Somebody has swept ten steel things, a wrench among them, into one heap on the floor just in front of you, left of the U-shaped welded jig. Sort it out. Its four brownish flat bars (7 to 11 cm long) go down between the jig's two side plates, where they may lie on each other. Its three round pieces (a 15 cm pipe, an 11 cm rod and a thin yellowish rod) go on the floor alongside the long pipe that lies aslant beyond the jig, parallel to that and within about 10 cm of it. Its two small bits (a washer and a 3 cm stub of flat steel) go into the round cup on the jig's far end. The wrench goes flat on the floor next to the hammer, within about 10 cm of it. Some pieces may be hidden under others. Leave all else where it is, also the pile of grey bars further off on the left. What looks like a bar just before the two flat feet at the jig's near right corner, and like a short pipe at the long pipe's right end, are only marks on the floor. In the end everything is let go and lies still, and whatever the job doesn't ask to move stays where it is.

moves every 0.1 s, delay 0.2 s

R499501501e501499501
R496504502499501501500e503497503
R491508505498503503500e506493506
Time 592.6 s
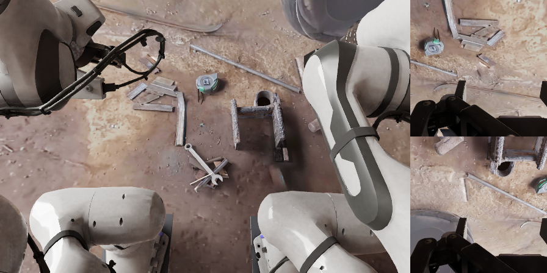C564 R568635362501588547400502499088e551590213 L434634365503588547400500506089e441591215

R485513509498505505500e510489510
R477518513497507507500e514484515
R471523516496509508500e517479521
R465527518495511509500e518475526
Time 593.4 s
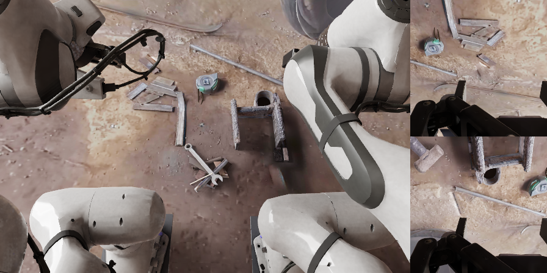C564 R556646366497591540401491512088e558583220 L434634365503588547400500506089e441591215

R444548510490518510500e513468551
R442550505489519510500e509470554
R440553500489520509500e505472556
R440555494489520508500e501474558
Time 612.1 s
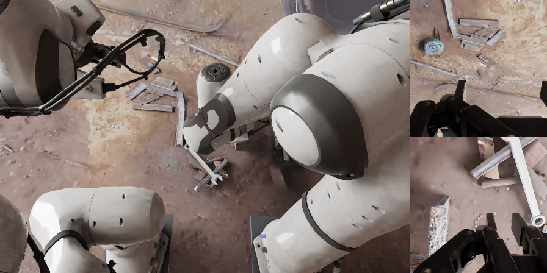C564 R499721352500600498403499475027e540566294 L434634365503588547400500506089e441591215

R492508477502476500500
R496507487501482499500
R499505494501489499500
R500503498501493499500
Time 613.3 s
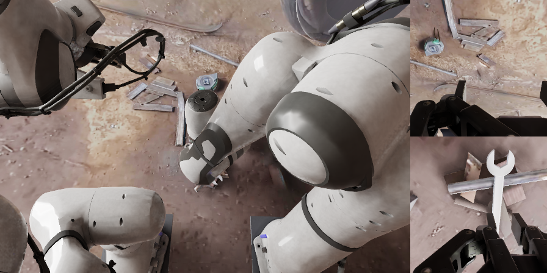C564 R494725339500600499420499440027e537566292 L434634365503588547400500506089e441591215

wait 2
R498502503
R496505505
R493514509
R490522513
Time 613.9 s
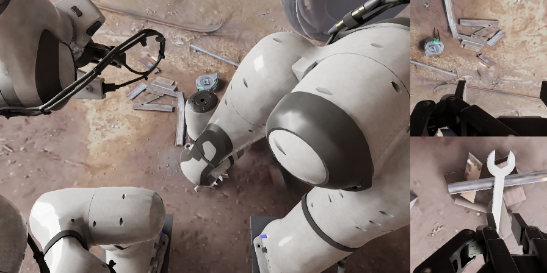C564 R494725339500600500420500440027e537566292 L434634365503588547400500506089e441591215

R491525513
R493526511
R496524509
R497521508
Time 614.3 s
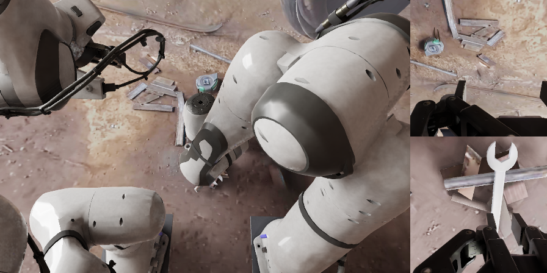C564 R492729340499600500421499439027e533568297 L434634365503588547400500506089e441591215

R498517507
R498515506
R498512506
R498511505
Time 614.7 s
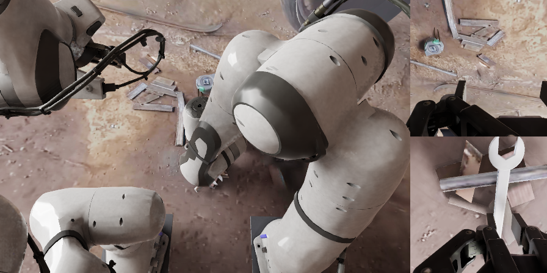C564 R491734341499600500421499439027e529572302 L434634365503588547400500506089e441591215

R498510505
R498510505
R499507505
R499505505
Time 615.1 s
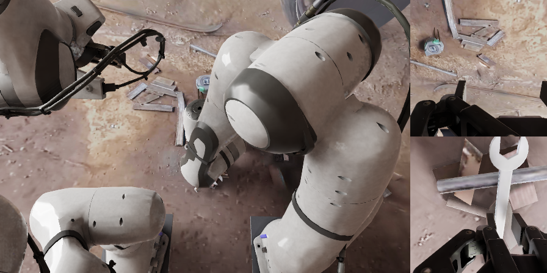C564 R491737341499600500421499439027e527573305 L434634365503588547400500506089e441591215

R499503505
R499502505
R499501505
R499501504
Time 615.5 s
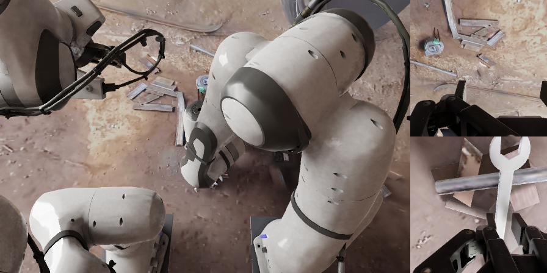C564 R491738341499600499421499439027e526574306 L434634365503588547400500506089e441591215

R499501503
hold
R500501500500500499472
R501500499500500499472
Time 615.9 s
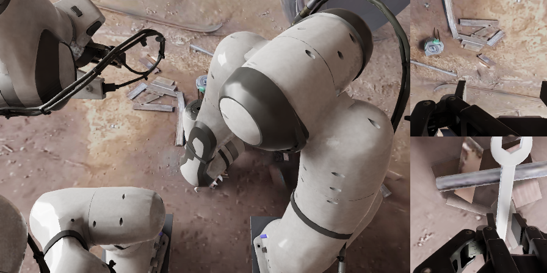C564 R491739343499600500420500440027e525575306 L434634365503588547400500506089e441591215

R501500499499500499475
R501499499499500500485
R501499499499500500486
R501499499499500500486
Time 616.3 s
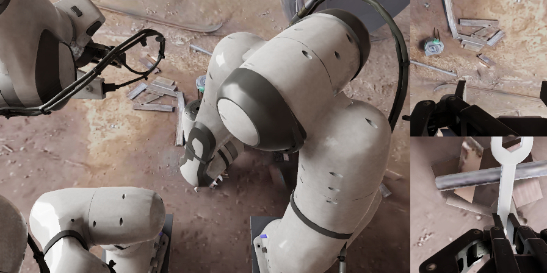C564 R491739343500600500420500440014e525575306 L434634365503588547400500506089e441591215

R501499499499500500486
hold
hold
hold
hold
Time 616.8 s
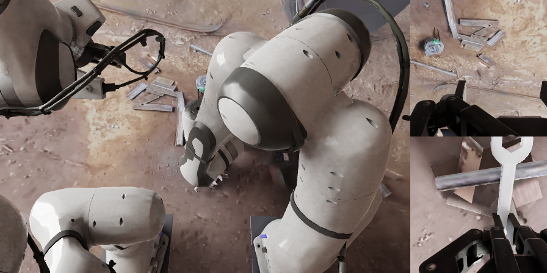C564 R491739343500600500420500441014e525575307 L434634365503588547400500506089e441591215

R501493499
R501487499
R501469499
R500451501
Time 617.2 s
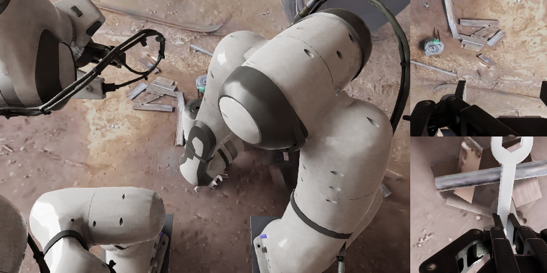C564 R491739342500600499419500441014e526574306 L434634365503588547400500506089e441591215

R500445502
R501445501
R503460498
R504476496
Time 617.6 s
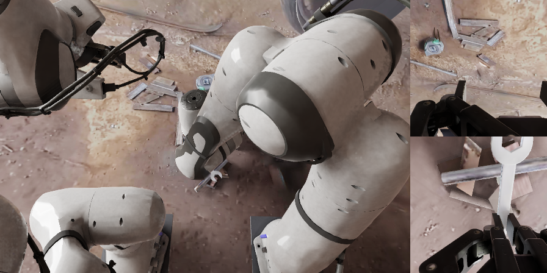C564 R490730343502600498419500441014e531570300 L434634365503588547400500506089e441591215

R504488496
R503495497
R501497498
R500496499
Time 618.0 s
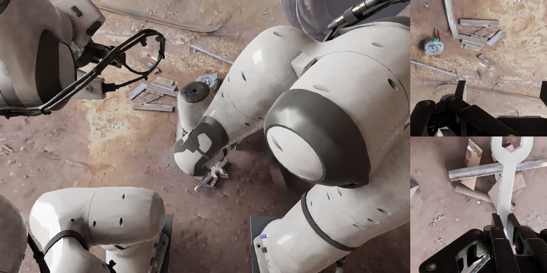C564 R491722343501600499420500441014e537566293 L434634365503588547400500506089e441591215

R499496499
R499496500
R499497500
hold
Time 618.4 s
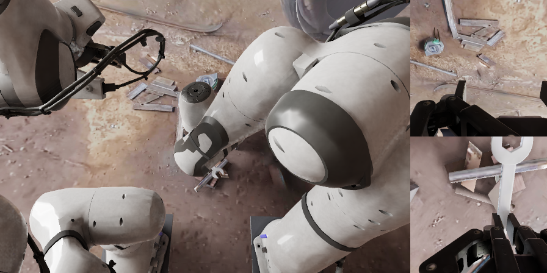C564 R491722343501600498420500440014e537566292 L434634365503588547400500506089e441591215

hold
hold
hold
R499501501
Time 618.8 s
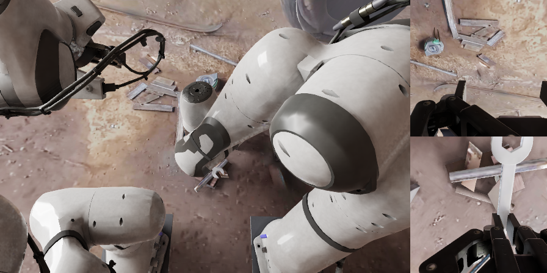C564 R491721342500600499420500440014e538566291 L434634365503588547400500506089e441591215

hold
hold
hold
hold
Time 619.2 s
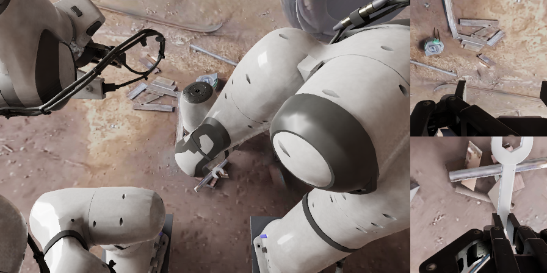C564 R491721343500600499420500440014e538566291 L434634365503588547400500506089e441591215

hold
R504495502
R508489505
R523476514502501500490
R538464521502501501490
R559466531503502501490
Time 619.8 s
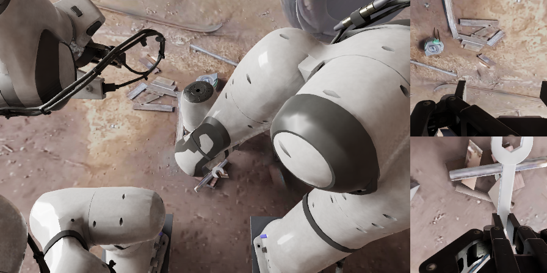C564 R491721343499600500420499440014e538566291 L434634365503588547400500506089e441591215

R574471537503502501490
R583481539502502501490
R586489539502501500490
R586495537502501500490
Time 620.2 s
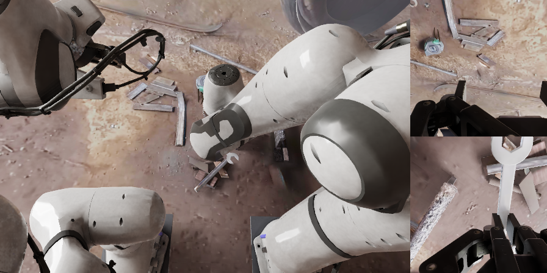C564 R506713354496600504419499442014e547563285 L434634365503588547400500506089e441591215

R586497536502501500490
R587498529503501501490
R589499523504501501490
R590500510504501501490
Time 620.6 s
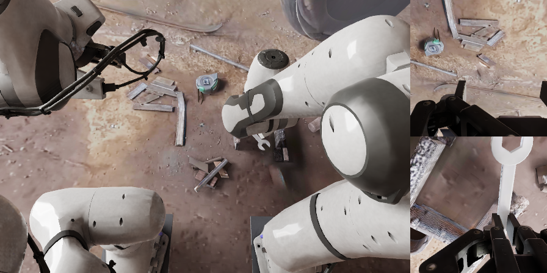C564 R532711365495600506417499444014e554563284 L434634365503588547400500506089e441591215

R590501499504501502490
R588501483504502502490
R585501472504502502490
R581500463504502503490
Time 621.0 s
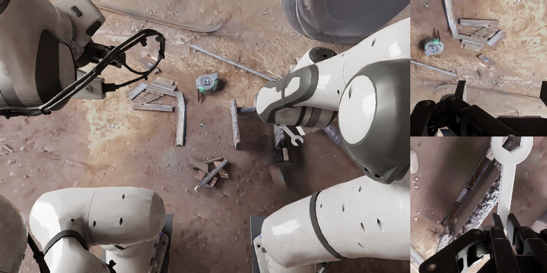C564 R559712367493599510416500445014e560563283 L434634365503588547400500506089e441591215

R578498459505501503490
R575504458505501503490
R574510459506500502490
R564524465504500501490
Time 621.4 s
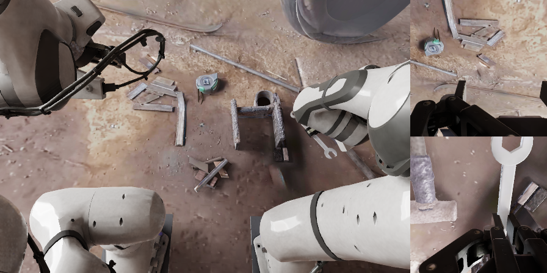C564 R585714356491599512415499448014e566564278 L434634365503588547400500506089e441591215

R554537472
R541545482e547517541
R541552487499498496490e558524545
R541553490498499495490e560528545
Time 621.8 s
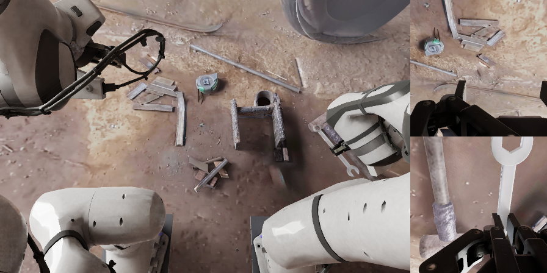C564 R600719345486597518414497449014e574565275 L434634365503588547400500506089e441591215

R540556490498499495490e563533544
R535557490498499496490e564535543
R529558491498499497490e563538542
R524554492499499497490e557536539
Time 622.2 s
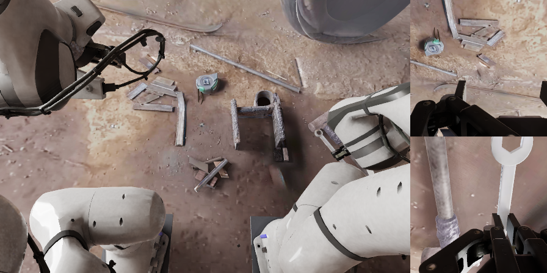C564 R604726344487598518414498449014e582568281 L434634365503588547400500506089e441591215

R520548495e549533535
R518536499e536526527
R517520505
R518506511502499497490
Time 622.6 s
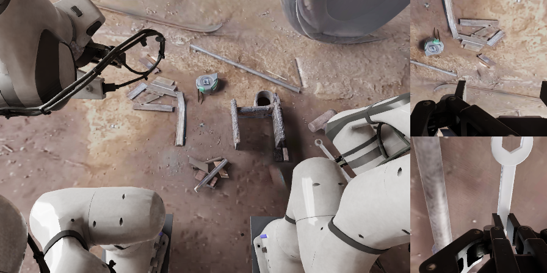C564 R606738340488598516414498449014e593574288 L434634365503588547400500506089e441591215

R521498513502499496490
R521496512502499496514
R520496512502499496511
R516496510502499497511
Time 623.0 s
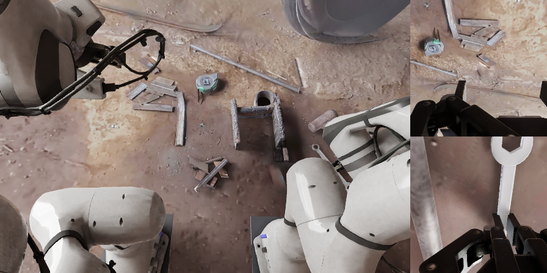C564 R605742339487598515414496449014e598578292 L434634365503588547400500506089e441591215

R510498507
R504499504
hold
hold
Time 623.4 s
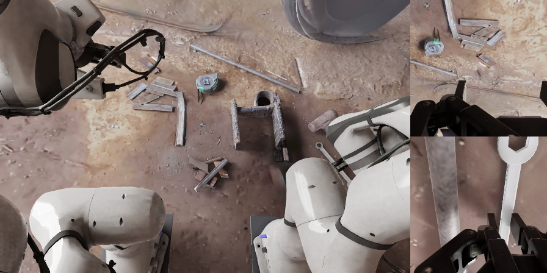C564 R610741342489598517415500447025e598578292 L434634365503588547400500506089e441591215

hold
R499493500
R499486500
R499465500
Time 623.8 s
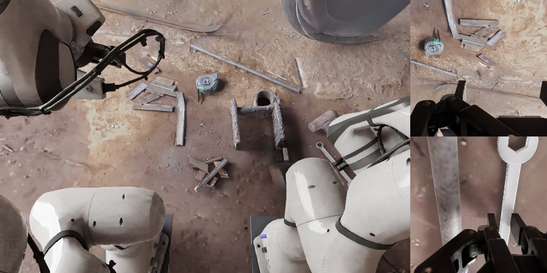C564 R610741342490598517415500448025e598578291 L434634365503588547400500506089e441591215

R499446497
R495433492495506499500
R490429485491513499500e401455459
R470442490487518498500e406463470
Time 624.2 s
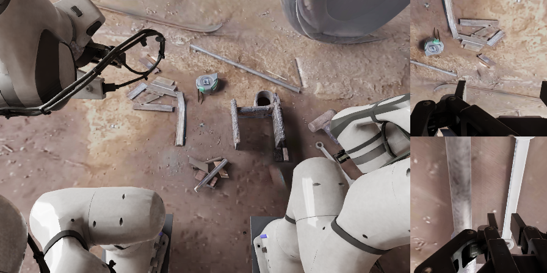C564 R610733348489597522414502449025e594575286 L434634365503588547400500506089e441591215

R451453498485524499500e415471478
R431466510483529499500e422477495
R415476522481533499500e426482512
R401486530480537499500e429486526
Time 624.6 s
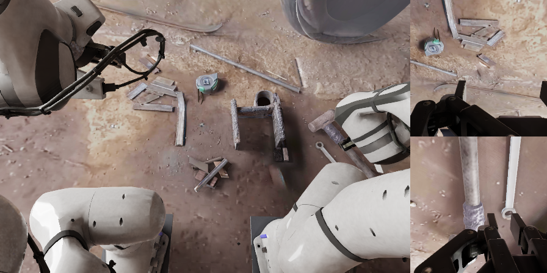C564 R609719353491597525411503454025e581568279 L434634365503588547400500506089e441591215

R388495535478540498500e431490539
R376504532477543498504e434494546
R368513527476545498500e439497550
R364519513478546499505e445499545
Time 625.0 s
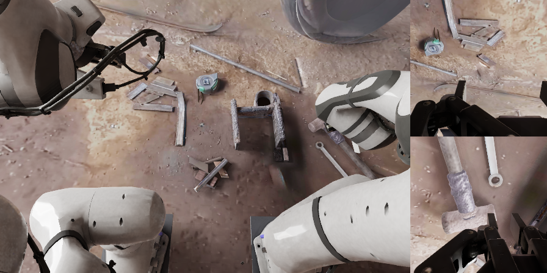C564 R598712361493597523405501468025e572565277 L434634365503588547400500506089e441591215

R365523499480547499500e452501540
R370526479482546500500e460501527
R377526461485544500500e467501516
R388526443487541500500e474500504
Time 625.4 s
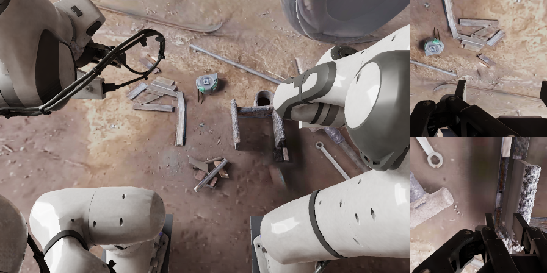C564 R567710372498599514400498501030e560564285 L434634365503588547400500506089e441591215

R399524430488538500500
R410523420489534500500
R423521417490530500500
R440521425492526499500
